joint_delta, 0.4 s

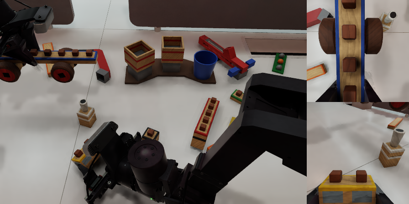R joints 67 126 50 62 10 -1, 226 166 33, 51 82 -27, 85 -52 1, 63. L joints 10 126 126 -92 21 100, 421 312 144, -1 -37 -93, -100 0 1, 31. Camera -74 40 533, 68 -2 -74, 0 -100 2

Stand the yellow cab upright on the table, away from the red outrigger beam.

R501498500511489504459 L500500500500500500469
